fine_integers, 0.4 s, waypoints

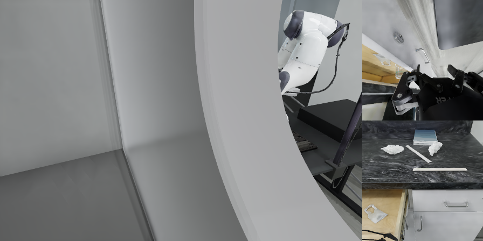R 230 296 -63, 18 56 -81, -94 34 2, 87. Camera 842 876 685, -30 -82 -49, -94 35 0
22968,29620,-6321,-14859,21218,5067,8706

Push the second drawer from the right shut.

30717,28938,-7592,-13084,21225,4814,8708
